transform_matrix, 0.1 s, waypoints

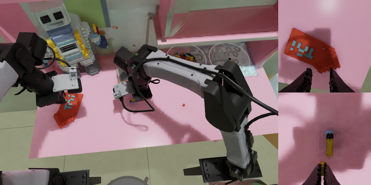R 290 -1 48, -5 6 -100, 98 19 -4, 6. L 261 261 159, 2 -13 -99, -98 -19 1, 24. Camera 2 24 704, 43 -4 -90, -9 -100 0
right matrix: -0.191 0.980 -0.052 0.290 0.979 0.194 0.059 -0.001 0.068 -0.040 -0.997 0.048; gripper: 0.006
left matrix: 0.191 -0.981 0.020 0.261 -0.972 -0.192 -0.133 0.261 0.135 0.006 -0.991 0.159; gripper: 0.024

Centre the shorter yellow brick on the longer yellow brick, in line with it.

right matrix: -0.200 0.979 -0.033 0.294 0.972 0.203 0.123 0.015 0.127 -0.007 -0.992 0.055; gripper: 0.002
left matrix: 0.198 -0.980 0.021 0.261 -0.973 -0.199 -0.121 0.261 0.123 0.003 -0.992 0.159
